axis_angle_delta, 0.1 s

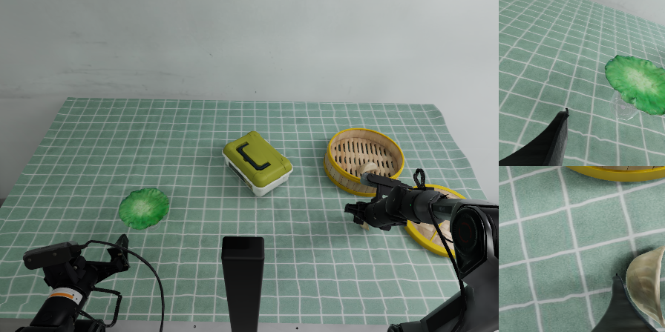R 316 -303 20, 40 4 -92, -19 -97 -12, 38. L 171 307 130, 92 3 -39, 12 -97 22, 100. Camera -128 -4 739, 65 1 -76, 1 -100 1

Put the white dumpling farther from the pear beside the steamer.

right position: -0.5 -0.1 1.9; rotation: 0.14 0.28 -0.95 0.5; gripper: 3.8
left position: 0.0 0.0 0.0
